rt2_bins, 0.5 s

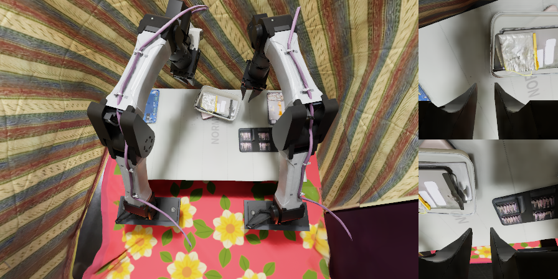R 394 -111 129, -1 7 -100, -29 -95 -7, 20. L 440 93 154, 29 -21 -93, -29 -95 12, 19. Camera 43 0 714, 30 3 -95, 3 -100 -2

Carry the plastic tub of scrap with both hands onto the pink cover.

0 128 128 128 128 127 128 196 128 128 128 127 128 127 196
